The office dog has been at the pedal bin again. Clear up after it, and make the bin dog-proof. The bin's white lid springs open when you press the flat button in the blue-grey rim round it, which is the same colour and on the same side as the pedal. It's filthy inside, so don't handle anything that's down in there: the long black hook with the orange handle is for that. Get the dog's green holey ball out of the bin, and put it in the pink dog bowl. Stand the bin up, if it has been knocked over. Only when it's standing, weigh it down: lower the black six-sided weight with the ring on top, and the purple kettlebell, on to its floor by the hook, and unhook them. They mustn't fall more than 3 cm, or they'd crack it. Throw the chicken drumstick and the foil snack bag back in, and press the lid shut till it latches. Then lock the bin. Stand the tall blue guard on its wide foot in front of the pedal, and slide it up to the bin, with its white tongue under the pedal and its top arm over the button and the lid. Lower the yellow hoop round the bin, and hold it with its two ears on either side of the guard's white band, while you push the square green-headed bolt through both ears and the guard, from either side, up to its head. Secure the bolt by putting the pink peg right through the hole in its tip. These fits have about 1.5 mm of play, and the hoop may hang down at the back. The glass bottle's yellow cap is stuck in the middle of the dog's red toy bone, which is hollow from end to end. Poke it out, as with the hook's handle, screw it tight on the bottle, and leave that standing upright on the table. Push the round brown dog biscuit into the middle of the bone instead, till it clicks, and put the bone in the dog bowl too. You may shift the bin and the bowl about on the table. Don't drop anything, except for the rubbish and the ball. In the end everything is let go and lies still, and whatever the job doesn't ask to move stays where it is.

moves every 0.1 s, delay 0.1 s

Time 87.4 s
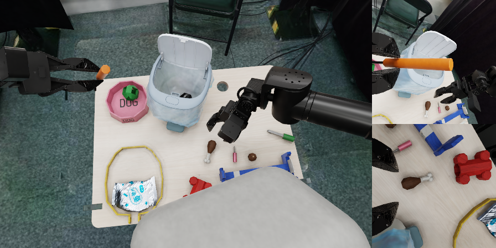C572 R526705306474595482416487553055e610610275 L446630323569565533506541409018e380596218

R499512498504488491500 L488529487504510510490
R497509497503490493500 L490526489503507508490
R498509497503490493500 L490526488503507508490
R500512499504489490500 L488529487504510510490
R497509497503490492500 L490525489502507508490
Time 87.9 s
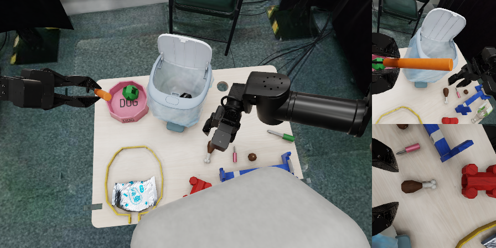C572 R525710305488598485408495538055e603611279 L442641318563572528487546412018e380595216

R498504499501496497500 L491525489502507507490
R501501501 L489529487504510510490
R501500501 L490525488503508508490
L490524488503507508490
L487529487504509510490
